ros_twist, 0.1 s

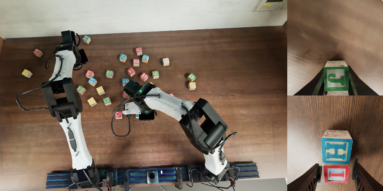R 272 16 28, -1 -1 -100, 100 2 -1, 49. L 571 353 26, 36 15 -92, 40 -92 0, 30. Camera 22 31 908, 36 -1 -93, -4 -100 -1

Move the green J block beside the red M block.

right_twist: {linear: {x: 0.024, y: 0.021, z: 0.148}, angular: {x: 0.10, y: -0.09, z: 0.00}}
right_gripper: {position: 0.050}
left_twist: {linear: {x: 0.022, y: 0.004, z: 0.167}, angular: {x: 0.00, y: -0.11, z: -0.01}}
left_gripper: {position: 0.014}
